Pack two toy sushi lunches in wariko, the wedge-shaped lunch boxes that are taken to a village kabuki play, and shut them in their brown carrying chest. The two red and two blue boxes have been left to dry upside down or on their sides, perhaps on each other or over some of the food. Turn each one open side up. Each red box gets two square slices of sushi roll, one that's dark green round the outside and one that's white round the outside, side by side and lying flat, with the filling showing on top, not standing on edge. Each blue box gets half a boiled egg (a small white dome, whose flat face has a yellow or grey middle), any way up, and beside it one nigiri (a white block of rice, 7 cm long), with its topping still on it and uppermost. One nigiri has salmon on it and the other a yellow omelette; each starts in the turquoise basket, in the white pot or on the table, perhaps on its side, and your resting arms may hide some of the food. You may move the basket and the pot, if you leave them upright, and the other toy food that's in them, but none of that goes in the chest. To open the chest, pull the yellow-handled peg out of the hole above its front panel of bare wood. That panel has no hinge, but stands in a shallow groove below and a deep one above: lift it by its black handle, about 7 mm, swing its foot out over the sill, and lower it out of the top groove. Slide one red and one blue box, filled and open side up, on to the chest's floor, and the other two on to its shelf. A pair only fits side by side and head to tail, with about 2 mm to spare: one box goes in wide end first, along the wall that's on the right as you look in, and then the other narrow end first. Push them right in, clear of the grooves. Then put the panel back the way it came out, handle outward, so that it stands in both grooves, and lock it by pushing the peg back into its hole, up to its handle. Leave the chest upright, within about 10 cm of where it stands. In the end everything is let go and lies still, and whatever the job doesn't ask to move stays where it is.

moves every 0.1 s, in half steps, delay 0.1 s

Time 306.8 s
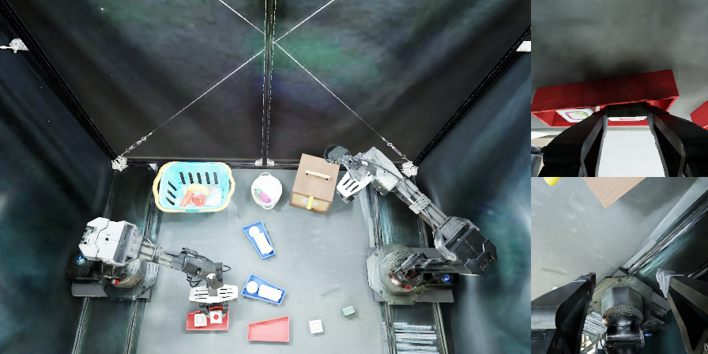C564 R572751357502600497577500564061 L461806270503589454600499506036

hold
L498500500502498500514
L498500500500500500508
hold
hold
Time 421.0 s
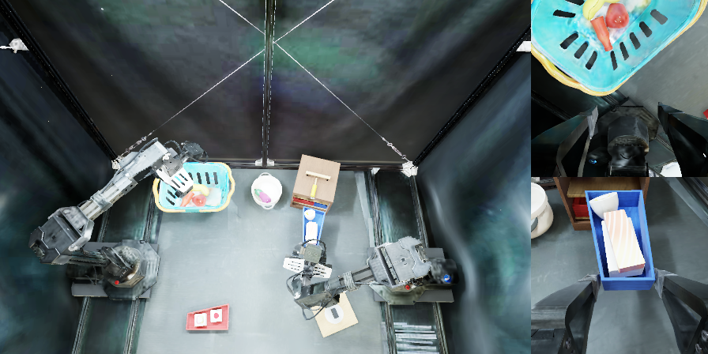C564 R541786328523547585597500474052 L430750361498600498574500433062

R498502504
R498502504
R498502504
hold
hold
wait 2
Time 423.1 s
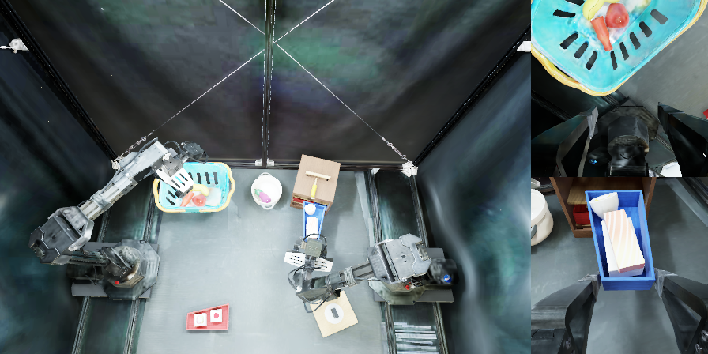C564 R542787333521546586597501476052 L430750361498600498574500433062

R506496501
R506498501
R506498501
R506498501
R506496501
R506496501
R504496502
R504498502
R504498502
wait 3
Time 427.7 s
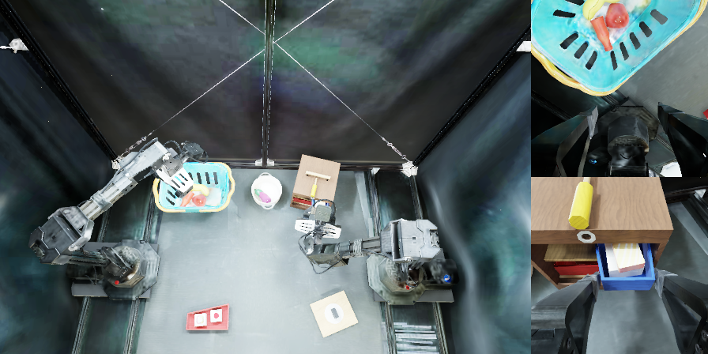C564 R552787361522546586597500476052 L430750361498600498574500433062

R498500500498500500514
R498500498498498500511
R498500498500500500510
hold
hold
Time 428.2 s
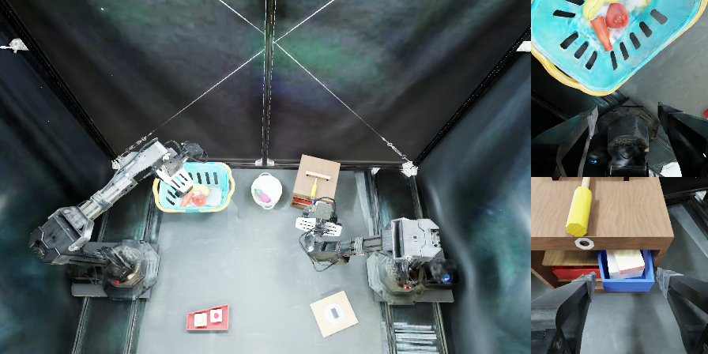C564 R553787362522546586597499476061 L430750361498600498574500433062

hold
hold
R492500481
R488498461
R482492450
R480488450
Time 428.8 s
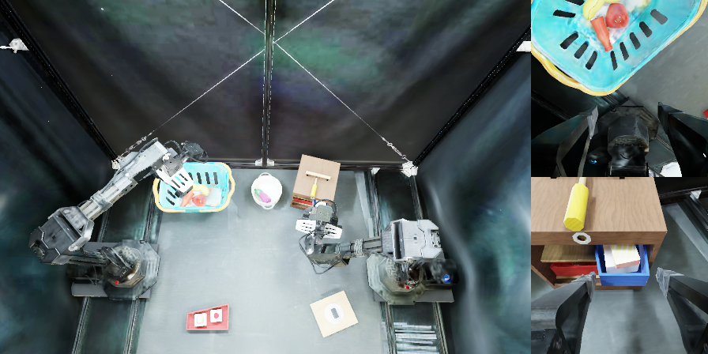C564 R553786359523546586597498475061 L430750361498600498574500433062

R483488460
R487490471
R487488477
R490490479
R488488479
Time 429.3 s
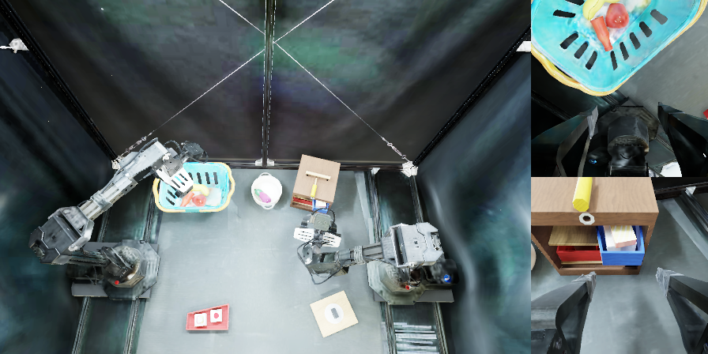C564 R551784352523546586597498475061 L430750361498600498574500433062

R488488481
R488488481
R488488481
R490490481
R490492487
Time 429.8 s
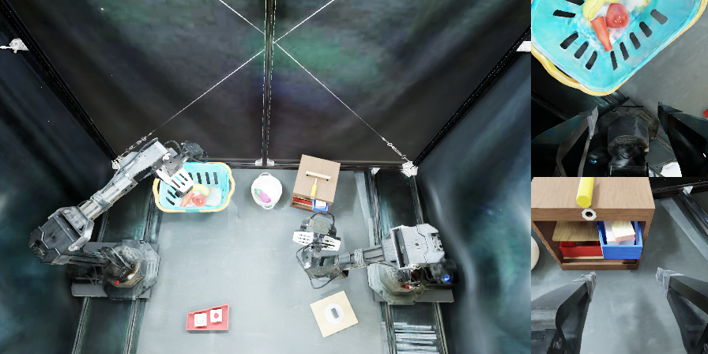C564 R550783349523546586597498475061 L430750361498600498574500433062

R491494493
R493494495
R494496497
R494496497
R494496497
R494496497
R494496497
R494496497
R494496497
R494498497
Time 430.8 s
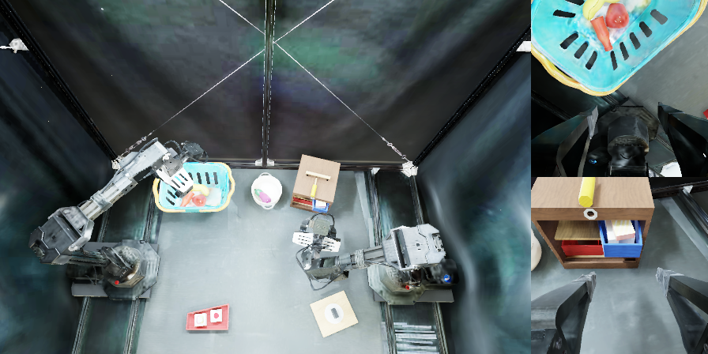C564 R549782348523546586597499475061 L430750361498600498574500433062

R498500496
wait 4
R477500478498486500500
R455500457496474498500
R455500459496474498500
R451500455496472498495
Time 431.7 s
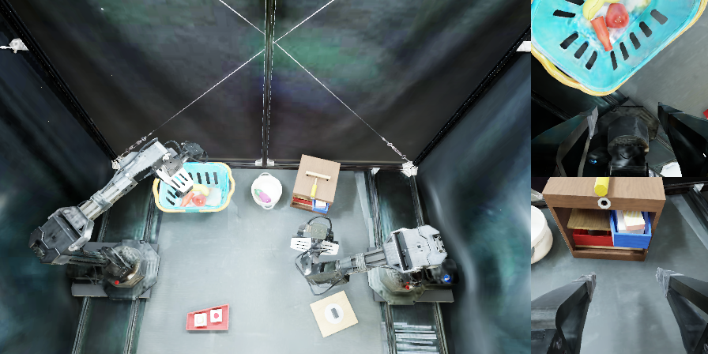C564 R545782343515548587599498484061 L430750361498600498574500433062

R446500452496468496495
R451500455496472496500
R448502450496470496500
R446504448494468497500
R450506453496470496500
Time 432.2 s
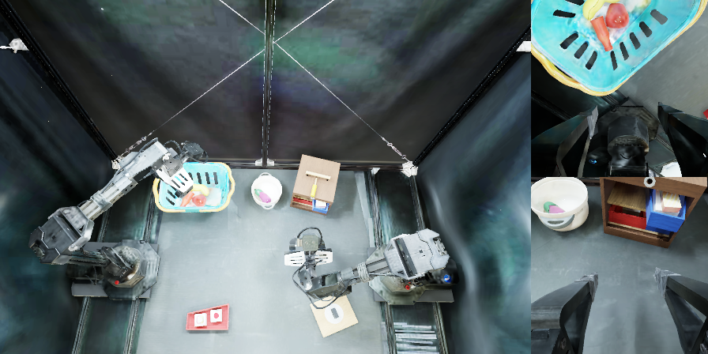C564 R534782333498551586600495506057 L430750361498600498574500433062

R448504452496470496493
R442504448495468494493
R450506453496472496500
R448508450496468496500
R444506446496466496500
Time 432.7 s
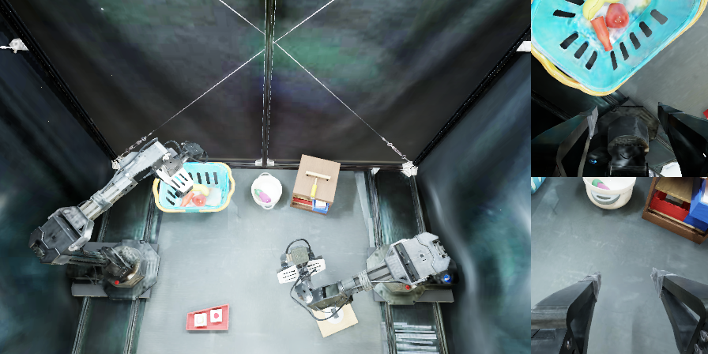C564 R523782322479555581596494528050 L430750361498600498574500433062

R448506452497470494500
R448506448498470496493
R444508446495468494493
R450506451496470496500
R446506450496470496500
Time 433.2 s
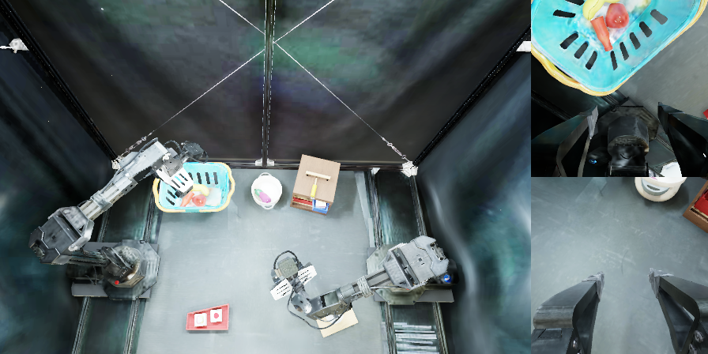C564 R512782311463558572586492550044 L430750361498600498574500433062

R441506444496468496500
R448506450496470496500
R448506448496470496493
R443506442494466497493
R450506447494470497500
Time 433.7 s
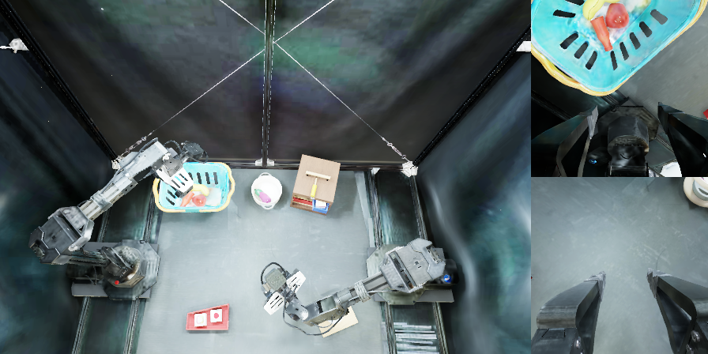C564 R501782300450562560572492569040 L430750361498600498574500433062

R448504448494470497483
R443506442494468497484
R450506447494472497490
R447506446494472497500
R443504442494468497500
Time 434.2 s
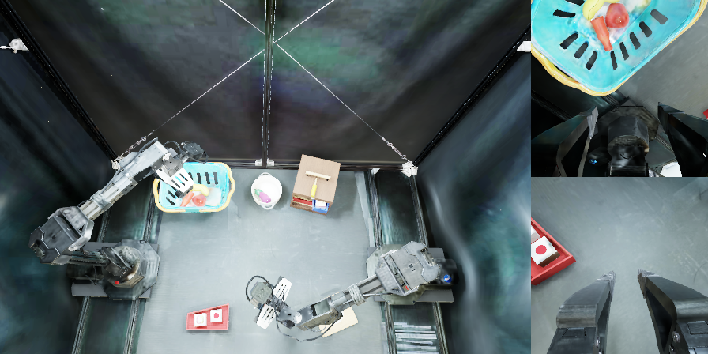C564 R490783288439566545554493584022 L430750361498600498574500433062

R450504449494472499500
R448502450492472499500
R441502444492470497500
R446502452492474497500
R445500456492474499500
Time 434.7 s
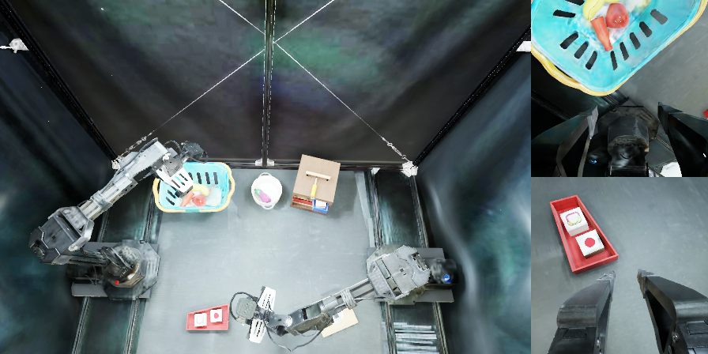C564 R480783275433569527532494595021 L430750361498600498574500433062

R440500452492470499500
R447498460490474499500
R447502458490476499500
R445504458490476499500
R454502465490482499500
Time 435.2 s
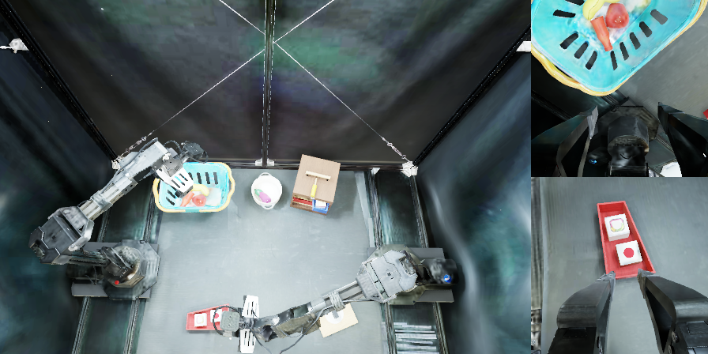C564 R470785264431572509510496599021 L430750361498600498574500433062

R467514480492490501500
R475522489492494503500
R481520496494496503500
R486516500
R488514503
